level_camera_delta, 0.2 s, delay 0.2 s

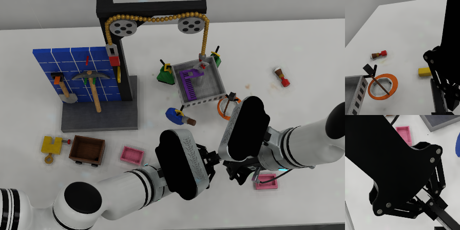R 110 720 210, -34 93 16, 40 -1 91, 0. L 73 707 213, 61 67 42, 35 25 -90, 10. Camera 794, 0 92 40, 100 0 0

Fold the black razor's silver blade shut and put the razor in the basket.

R505499488501499500500 L501500499500500500490
